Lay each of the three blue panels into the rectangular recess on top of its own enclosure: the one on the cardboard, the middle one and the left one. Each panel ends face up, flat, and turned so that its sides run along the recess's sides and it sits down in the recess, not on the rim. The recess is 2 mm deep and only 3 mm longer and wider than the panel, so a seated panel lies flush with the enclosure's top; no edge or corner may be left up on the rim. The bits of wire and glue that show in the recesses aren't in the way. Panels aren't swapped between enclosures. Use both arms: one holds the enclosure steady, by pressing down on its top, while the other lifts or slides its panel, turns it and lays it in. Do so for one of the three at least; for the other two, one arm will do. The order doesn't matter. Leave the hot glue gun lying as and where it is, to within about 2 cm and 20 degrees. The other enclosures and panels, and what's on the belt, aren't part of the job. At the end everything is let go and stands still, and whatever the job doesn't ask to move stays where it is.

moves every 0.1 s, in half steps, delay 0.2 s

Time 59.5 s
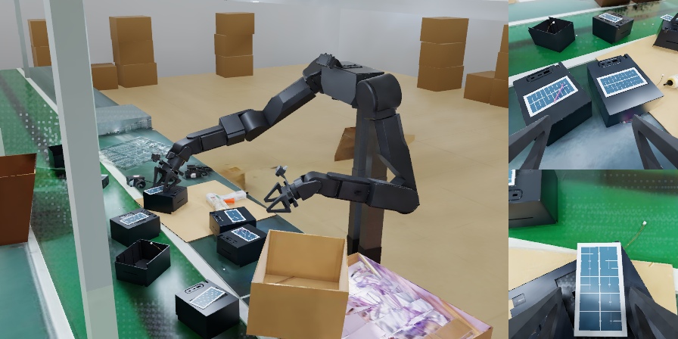C520 R406697730452576457434501575067e493640790 L510683660411545493492500600084e629678662

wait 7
R500498500500498500477
R499498502500498500477
R499500504500500500487
R498502506
R498502506
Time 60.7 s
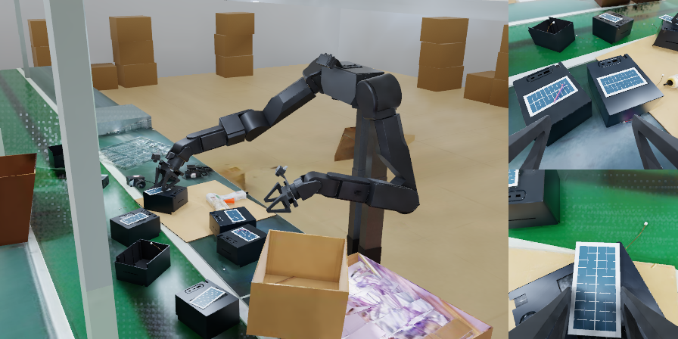C520 R406697729453576456434502575049e493640790 L510683660411545493492500600084e629678662

R498502506
R498490506502502501506
R498478506
R503476510499486502500
R505480515499474504500
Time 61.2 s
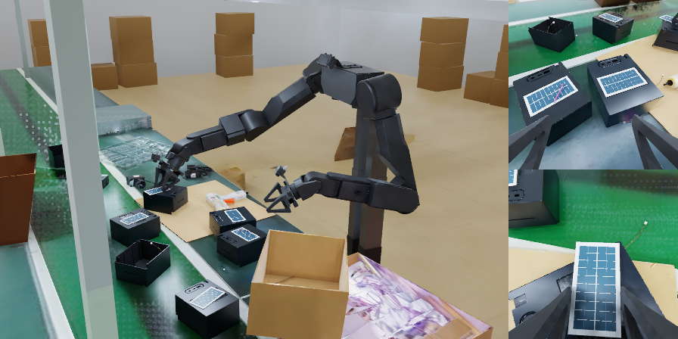C520 R406696730453577457434501575049e493640790 L510683660411545493492500600084e629678662

R498490540503474503500
R489490553505476504500
R490496552506478502500
R495504547506478500500
